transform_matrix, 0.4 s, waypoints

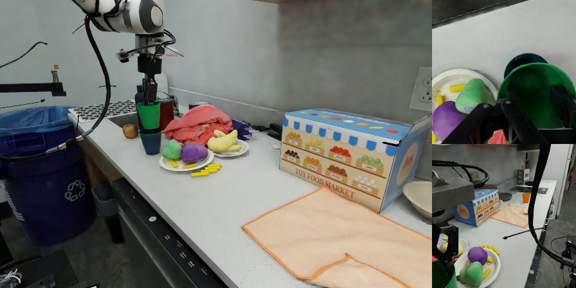R 545 400 166, -13 5 -99, 34 94 0, 45. Camera 163 -340 351, 63 68 -37, 73 -69 -2
matrix: -0.931 0.340 -0.132 0.545 0.337 0.940 0.045 0.400 0.139 -0.002 -0.990 0.166; gripper: 0.045

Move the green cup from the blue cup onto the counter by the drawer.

matrix: -0.926 0.340 -0.165 0.542 0.335 0.940 0.058 0.406 0.175 -0.002 -0.985 0.174; gripper: 0.085
